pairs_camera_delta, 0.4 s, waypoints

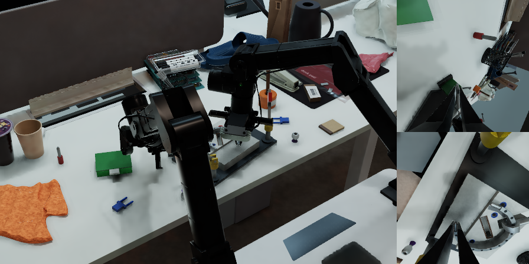R 112 26 1404, -3 86 51, -96 -15 21, 7. L -94 21 1409, 19 12 98, -7 -99 13, 7. Camera 918, 0 -80 -60

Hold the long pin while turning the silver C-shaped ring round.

R: position x=+5 y=-5 z=+7 rotation rx=+0.7 ry=-7.7 rz=-6.0 grip=-7 | L: position x=+0 y=+1 z=+0 rotation rx=-0.1 ry=+0.1 rz=-0.1 grip=-7
